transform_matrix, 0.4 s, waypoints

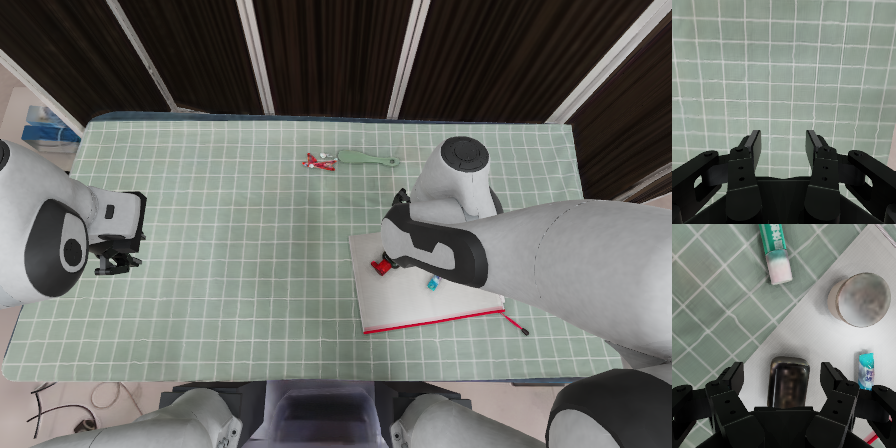R 433 -212 95, 1 -1 -100, -64 -77 0, 69. L 327 350 214, 0 0 -100, -100 -6 0, 41. Camera 155 -19 878, 33 -1 -94, 3 -100 2
right matrix: 0.771 -0.637 0.007 0.433 -0.637 -0.771 -0.010 -0.212 0.012 0.003 -1.000 0.095; gripper: 0.069
left matrix: 0.057 -0.998 0.002 0.327 -0.998 -0.057 -0.001 0.350 0.001 -0.002 -1.000 0.214; gripper: 0.041

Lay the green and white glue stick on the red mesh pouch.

right matrix: 0.870 -0.492 -0.002 0.524 -0.492 -0.870 0.004 -0.273 -0.003 -0.002 -1.000 0.090; gripper: 0.058
left matrix: 0.056 -0.998 0.002 0.327 -0.998 -0.056 -0.001 0.350 0.002 -0.002 -1.000 0.214
